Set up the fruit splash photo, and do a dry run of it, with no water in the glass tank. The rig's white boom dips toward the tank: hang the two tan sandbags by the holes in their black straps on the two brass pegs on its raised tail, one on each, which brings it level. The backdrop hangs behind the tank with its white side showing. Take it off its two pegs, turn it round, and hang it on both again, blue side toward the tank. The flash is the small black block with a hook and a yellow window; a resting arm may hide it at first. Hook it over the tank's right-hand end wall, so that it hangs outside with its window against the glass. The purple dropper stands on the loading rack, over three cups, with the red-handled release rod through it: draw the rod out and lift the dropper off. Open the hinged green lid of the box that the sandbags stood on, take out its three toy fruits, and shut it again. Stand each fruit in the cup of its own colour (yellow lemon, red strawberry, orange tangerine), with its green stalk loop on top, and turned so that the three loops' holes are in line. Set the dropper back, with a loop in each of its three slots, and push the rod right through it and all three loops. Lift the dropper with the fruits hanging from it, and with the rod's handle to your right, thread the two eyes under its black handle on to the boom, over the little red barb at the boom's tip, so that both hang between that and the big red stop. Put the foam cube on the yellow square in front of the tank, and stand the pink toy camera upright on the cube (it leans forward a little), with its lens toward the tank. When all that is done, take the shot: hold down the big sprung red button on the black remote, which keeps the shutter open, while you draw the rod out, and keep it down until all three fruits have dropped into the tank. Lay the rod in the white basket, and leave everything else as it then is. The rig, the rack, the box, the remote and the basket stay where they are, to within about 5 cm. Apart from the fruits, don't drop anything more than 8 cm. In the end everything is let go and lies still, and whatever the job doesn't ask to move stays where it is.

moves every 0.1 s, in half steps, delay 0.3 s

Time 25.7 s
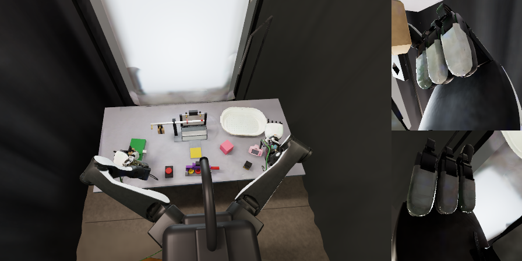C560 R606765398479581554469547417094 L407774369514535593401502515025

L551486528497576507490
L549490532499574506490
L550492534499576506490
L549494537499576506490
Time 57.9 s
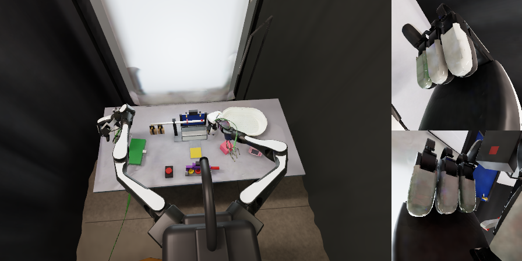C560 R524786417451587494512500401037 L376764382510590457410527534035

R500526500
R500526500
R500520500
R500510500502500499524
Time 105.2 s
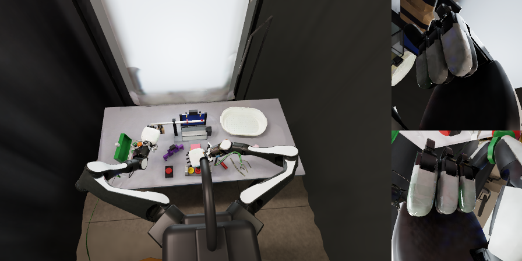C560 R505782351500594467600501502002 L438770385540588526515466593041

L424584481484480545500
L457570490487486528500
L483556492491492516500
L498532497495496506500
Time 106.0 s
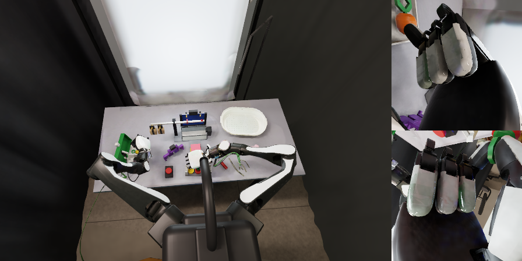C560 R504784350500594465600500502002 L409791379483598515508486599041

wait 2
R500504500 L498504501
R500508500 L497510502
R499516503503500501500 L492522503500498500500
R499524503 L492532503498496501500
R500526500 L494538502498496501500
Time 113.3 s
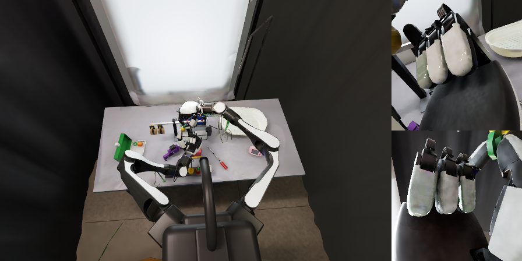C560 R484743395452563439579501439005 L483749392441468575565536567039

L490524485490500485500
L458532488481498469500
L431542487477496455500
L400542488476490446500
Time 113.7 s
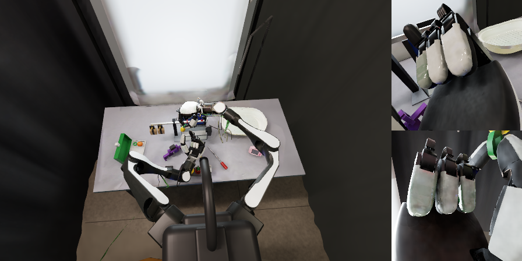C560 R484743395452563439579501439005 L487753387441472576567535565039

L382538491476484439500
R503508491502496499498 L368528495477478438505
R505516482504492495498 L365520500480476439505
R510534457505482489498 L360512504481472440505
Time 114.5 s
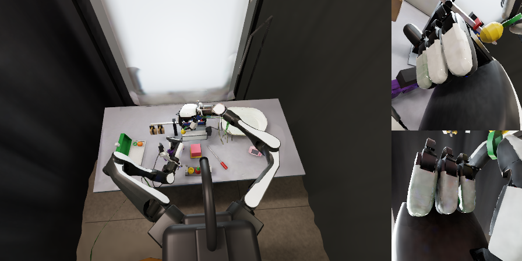C560 R485747391460567438584500446005 L450770384442555560568494573040

R524580389513456479498 L355508514481464447505
R523580392514456481498 L368516522478460450505
R522582393514454481498 L379524529474458455505
R517578411512462485498 L420536540470460463505
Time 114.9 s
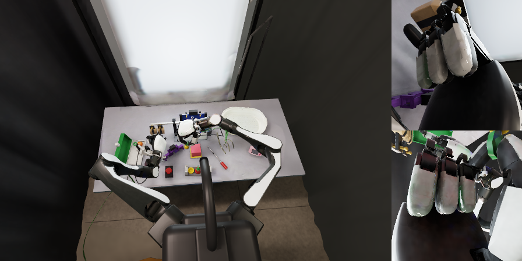C560 R489761373487577438595492470005 L427777385467586538545479587040

R512574429511468488498 L457546544465466470500
R506554452509480492498 L496546537473478475500
R501538470507486496498 L515540526481488479500
R500518486503494498498 L515524512491496487500
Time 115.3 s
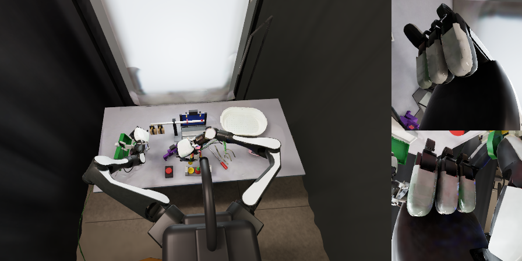C560 R493777356512583446598482495005 L407783390487598513513489599041

R499506496 L511510505497500492500
hold
hold
hold
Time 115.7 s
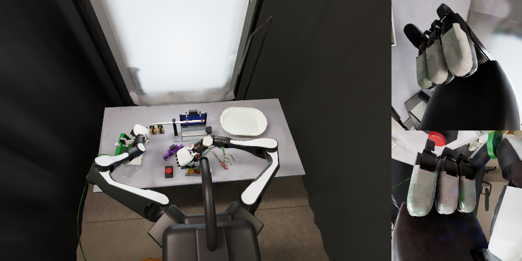C560 R494784350520584450598479503005 L408790394497600501505499600041

hold
R498504497503500501498 L498506501
R498510497507502503498 L498510501500498500500
R497518495507504503498 L498522501501496502500
R499524496507504503498 L499534498
R501520497 L499542498498496501500
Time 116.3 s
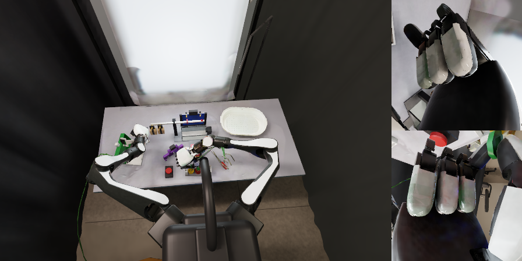C560 R493784350519585452598480502005 L407790394498600501505499600041

R501512497 L499542498
R500506500502500499520 L502534499
R500502500502500499520 L502526499500498500500
R500502500500500500513 L502514499500498500460
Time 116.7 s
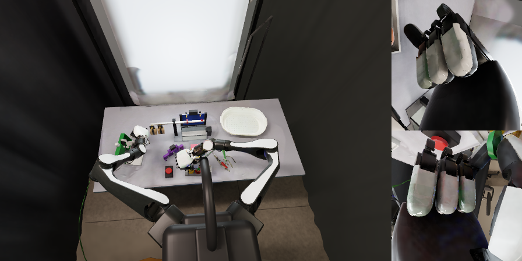C560 R493787349517587454598481499005 L406795395497600501502499600041

R499500498500498500509 L500506500500500500460
R500502500500500500507 L501504497499500498472
R500502500500500500505 L501502497498500501474
R500500500500500500505 L501502497498500501474
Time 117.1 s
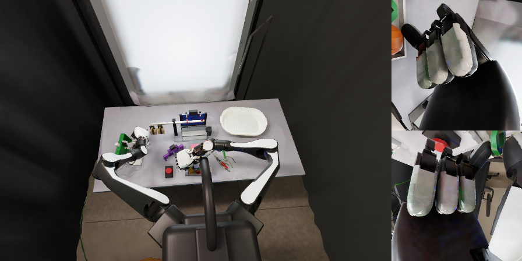C560 R493788350517588455598481499014 L406798395497600502501498600030

R501500502500500500505 L503504498499500498474
L503504498
L503504498
R501496504 L503504498
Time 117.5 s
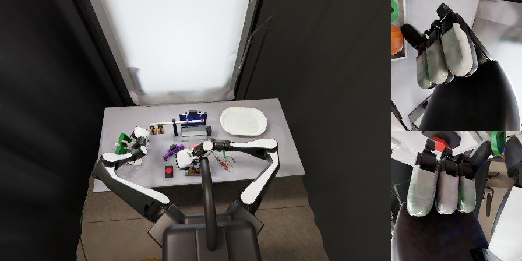C560 R493788350517587455598481499015 L406798395496600502501498600029

R497490507 L503504498
R495476513 L503496498
R493462522 L503488498
R498430533501486509500 L503466498499498498490
R503406537502474518500 L503448498501496497490
R521392524499462530506 L513432491501478480490
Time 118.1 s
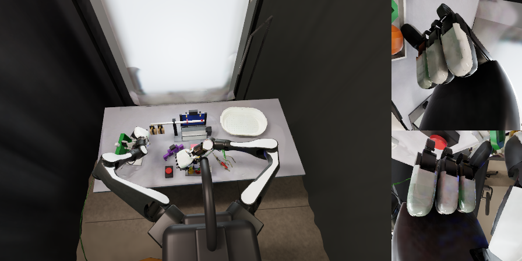C560 R493785350518587454598480500016 L406798395497600501501499600029

R539390515499452537506 L525426483498460465490
R547404505496456534505 L547434473493448451490
R543420507497464531505 L562444467492442442490
R531448506497476521500 L573458462485440442490
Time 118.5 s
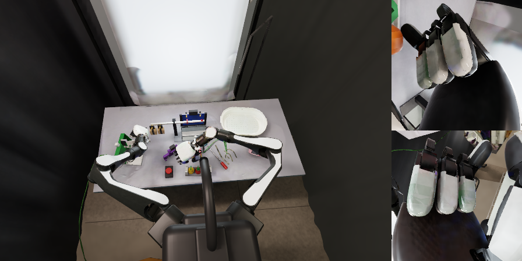C560 R493768354514590459597496524017 L408790393503600498493502600029

R521466505497484514500 L578468459479442444490
R511484505500494507500 L583474458473444446490
R505494504 L584480457468446446490
L582482461463446450490
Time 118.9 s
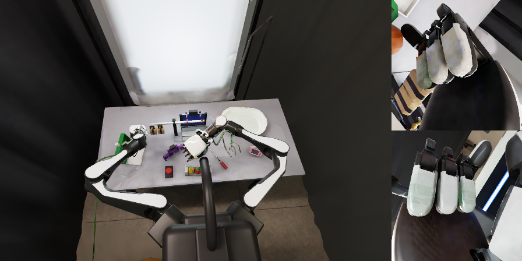C560 R500754354505591460588515545018 L419781385538592496460520589029

L585484461461448454490
L587484465458450456490
L588486462456454457490
L587488465453454459490
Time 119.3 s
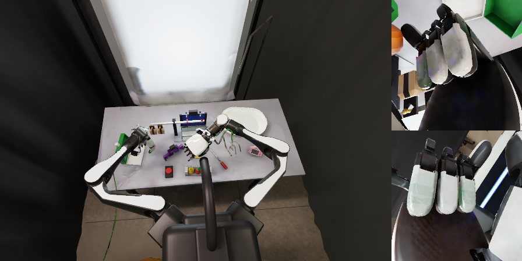C560 R501753355505591460587516547018 L435777376569572499443555561029

L586488463449456460490
L586488463445456462490
L585490464444458463490
L585490464442460464490
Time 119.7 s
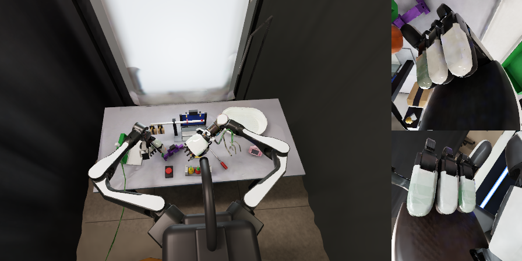C560 R501753355504591460587516547018 L453774370587549508451585520029

L584490467442460464490
L584490467440462466490
L582490468438464465490
L582488468438466465490
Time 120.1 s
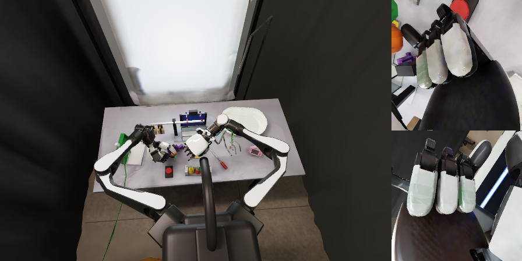C560 R501753355504592460587516547018 L469771364593530522476593474029

L581488469438466465490
L572486470444470468490
L564486469448476470490
L545490477464484479490
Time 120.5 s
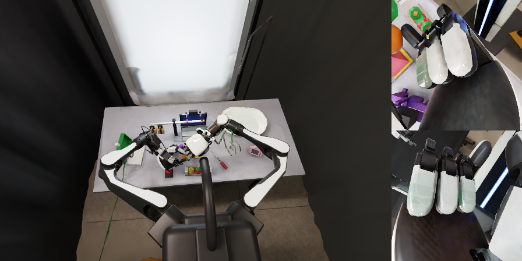C560 R501753355504592460587516547018 L485768359591520537509576436029

L529496483477490487490
L515498490488494493490
L505498494495498496490
hold
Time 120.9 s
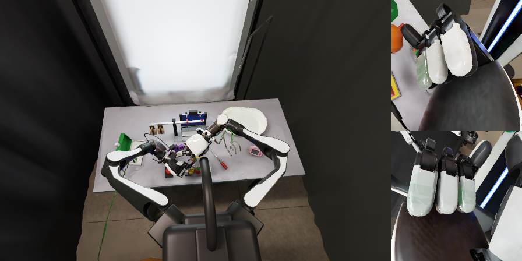C560 R501753355504592460587516547018 L496766355588516546532551420029

hold
hold
R499506498500498500500
R501510497
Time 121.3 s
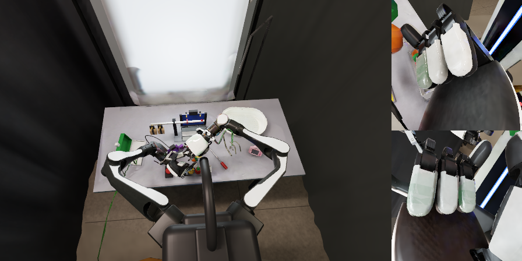C560 R501753355504592460587516547018 L497766354587516547535547419029

R501522494503496501500
R502532492504494502500
R504540488504492502500
R505540487504492502500
R504530488
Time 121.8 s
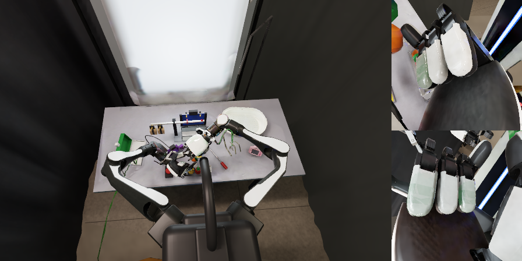C560 R500754355503593462586517549018 L497766354587516547535547419029

R503520491500496500500
R501510494500498500480
R501506494499500498480
R499502496499500498490
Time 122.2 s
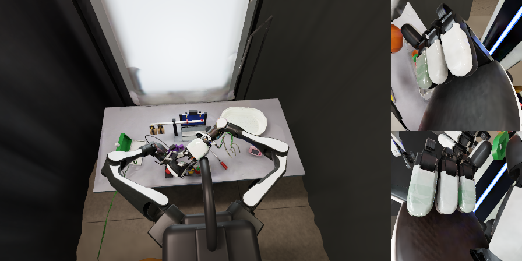C560 R501761354503594465583517553018 L497765354587516547535547419029

R499502496
R499502496
R499500496
R499500496 L500500500500500500523
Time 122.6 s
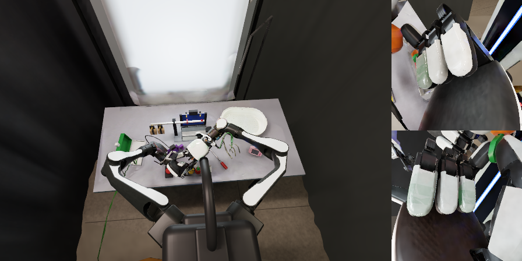C560 R501761354503594465583517553003 L497765354587516547535547419029

R499500496 L500500500500500500523
R499502496 L500500500500500500520
R499502496 L500500500501500502512
L500500500501500502508
L500500500500500500506
L499502503500500500506
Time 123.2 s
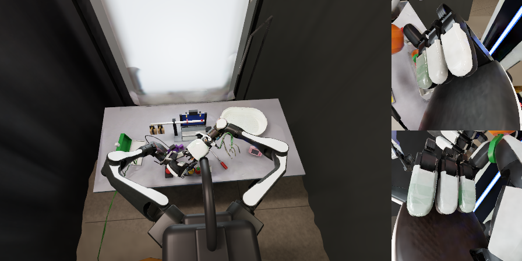C560 R501761354503594465583517553003 L497765354587516547535547419040

L499502503500500500505
L498502501500500500505
L483498492501500502505
L468496485
L459494482
L454494483
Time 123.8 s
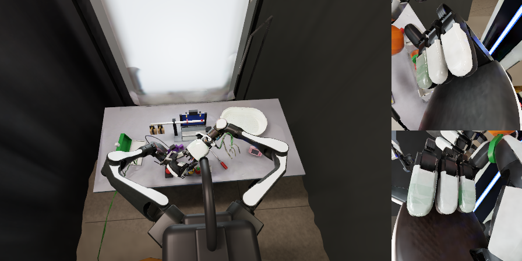C560 R501762354503594465583517553003 L497765354587516546535546419043

R506504498494504499500 L456500489503502508500
R513510498489508495500 L458506495506504513500
R530524499479520487500 L435516496517508522500
R544534497470530481500 L409522494526514531500
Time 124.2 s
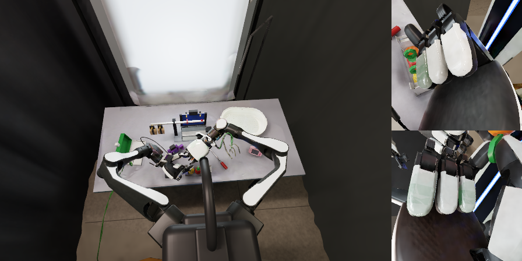C560 R501762353503594465583517553003 L491764350587517546534547419043

R555552499461542475500 L377528497532518544500
R561566497455548470500 L361530498538520549500
R549574498460544469500 L354530498539522551496
R535576498466536472500 L352530499538522549500
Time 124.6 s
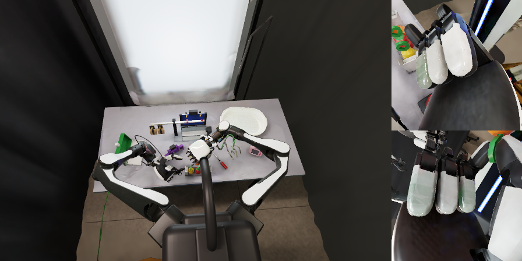C560 R506766351505586449591517537003 L478768347588526540518560422043

R517558500477524480500 L353528501538524549493
R507542500483514485500 L353528501539526551495
R503520501493506493500 L356526501539528551489
R499506503 L356526499537532550491
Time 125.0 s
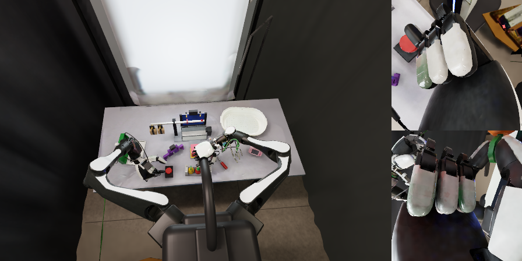C560 R514779350503569427600505508003 L451775345583544533482578440043

L357524500536536553487
L356522499534540557490
L361514502531544556487
L367510503528548556490
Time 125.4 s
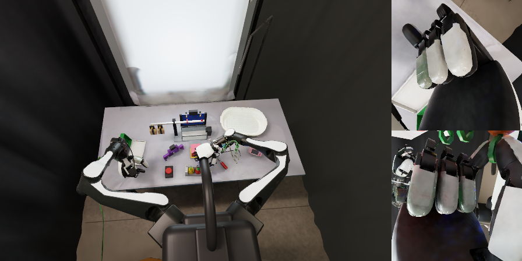C560 R515784350503564424600500503003 L424781345572563530445578470032

L376504509524554554488
L385498508520558551492
L404492515515558543493
L419490512504562538500
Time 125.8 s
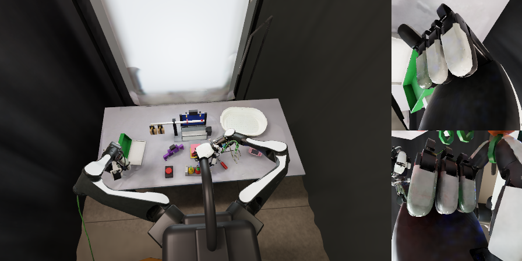C560 R515784350503564424600500503003 L397785347553581526415553506017

L431488520501560533494
L440486522495560532500
L446482534494562533500
L453484544494566533500
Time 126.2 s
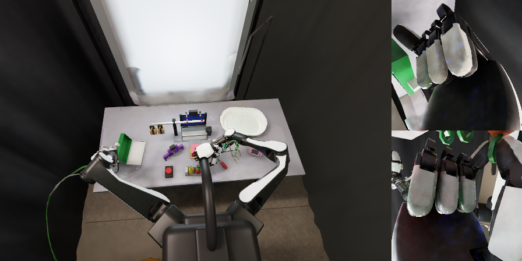C560 R515784350503564424600500503003 L379783353537590522413524544003

L466488560498570533500
L473490567496574537500
L489496573496576534500
L503500575498574533500
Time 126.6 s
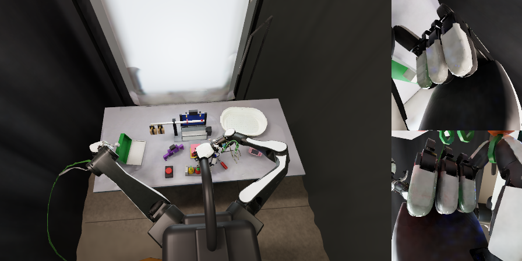C560 R515784350503564424600500503003 L370779361524597510435508576000

L508504565499566530500
L515510558497556524500
L511510538498538518500
L511508527501524512500
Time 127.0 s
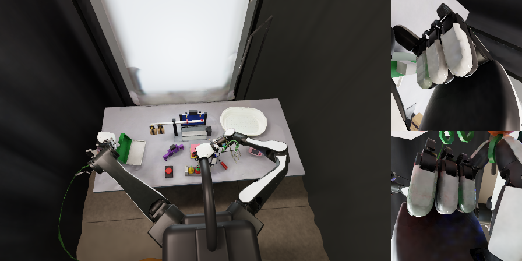C560 R515784350503564424600500503003 L369778375503600501480500598000

L505504514501512504500
L502500506
L497498502
hold
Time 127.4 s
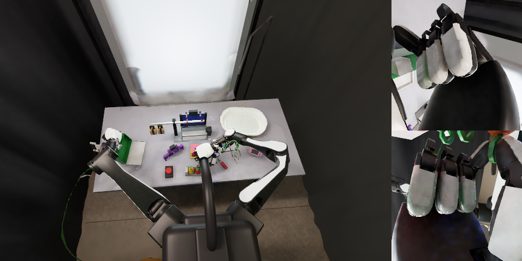C560 R515784350503564424600500503003 L371779381492600500504500600000

hold
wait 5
R500504500497502499500 L507504500
R499508503 L517510500
R499518506496502501500 L540504499
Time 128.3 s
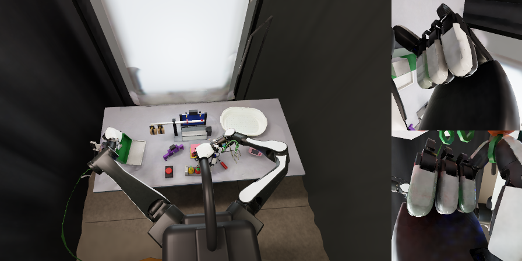C560 R515784350503564424600500503003 L371779382491600501505500600000

R499526506493502500500 L562500494
R501528504492502498500 L580486494499500491500
R499526503 L589472495501498487500
R498518501 L596476495502498489500
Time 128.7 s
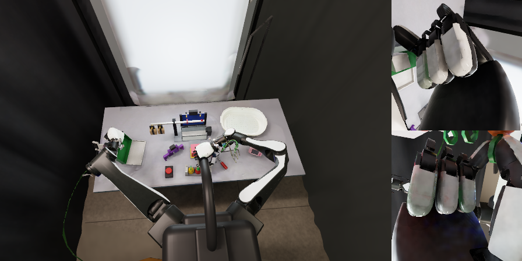C560 R515785351501563422600501502003 L374780382488599500506500600000

R499512498 L601486496504498488500
R501506497498500501518 L603506495502498484500
R501504497500500500518 L603520495502498484500
R501498502500500500513 L599538496500500486500
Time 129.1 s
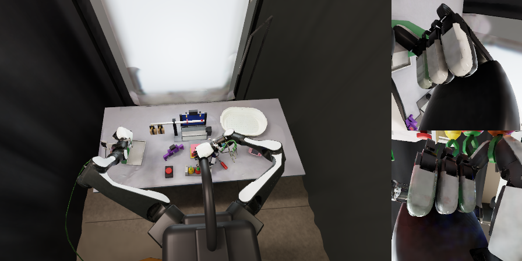C560 R515789352500561421600500501003 L389776381488599500507501600000

R501494509500500500508 L596552495498500487500
R501484523500500500506 L582564495498502489500
R501476538502500499505 L572570495499502491500
R518480551522494504505 L550562492498502494500
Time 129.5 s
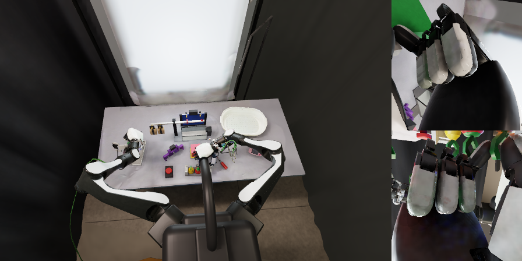C560 R515789352500560420600501501010 L405779381494600501505499600000

R537492557541488511505 L537550494
R572516545554480509515 L521532498
R596534534561474504515 L510520500
R602536508558468507525 L504500499
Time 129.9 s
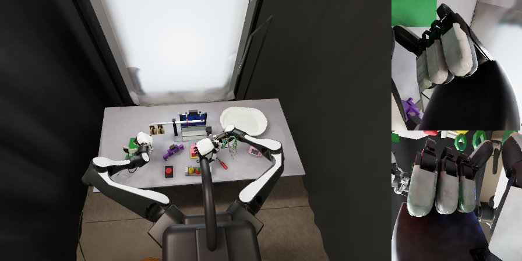C560 R516786359501568426600503504012 L416790380500600501506500600000

R601538489556466511521 L500486500
R587522468553470514520 L503458501501498497500
R574506452552474516514 L503434501502498496500
R557496452543474514510 L535430495513480472514
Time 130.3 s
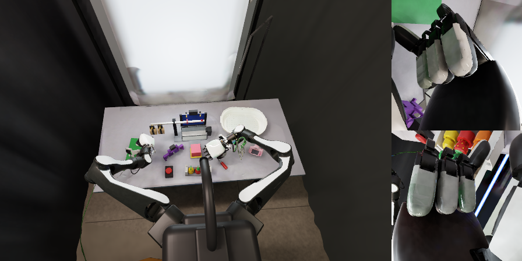C560 R531791367504594465596506527026 L418793380500600500506500600000

R548498460534474508507 L562434492521462449511
R531504479524480503506 L588450486523456441533
R518508488513488501505 L601464485520456440531
R508508494506494501505 L610476483517456440537
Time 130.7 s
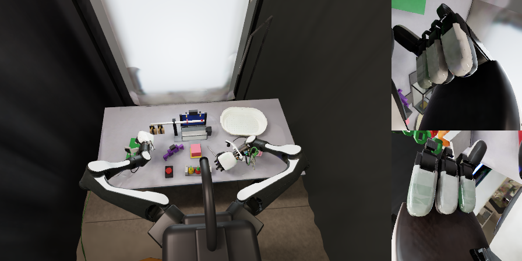C560 R542793361495600502586504550038 L422783379511599505496495600001

R504506495499498498505 L615480485516458441528
R502502496499500498505 L606492488513464448520
L596500492510470454513
L570508496505480468509
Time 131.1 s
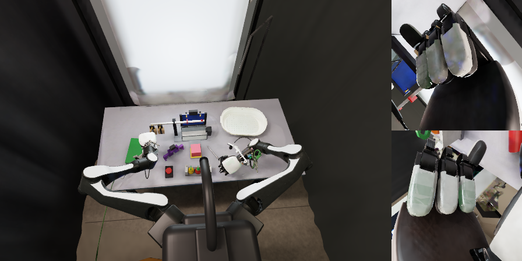C560 R545793359492599510582501557039 L440776377546584529460490591031

L552512501501490480507
L527510501500496490505
L512504499501500497505
L504502499500500500505
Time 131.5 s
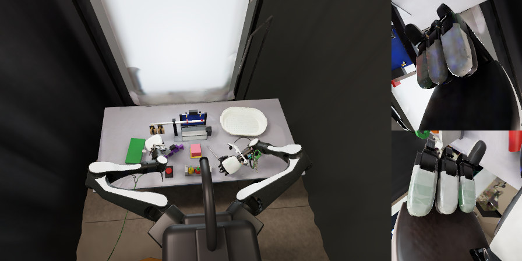C560 R545794359492599510582501557040 L455775377560566545441498581043

L500500500
hold
hold
hold
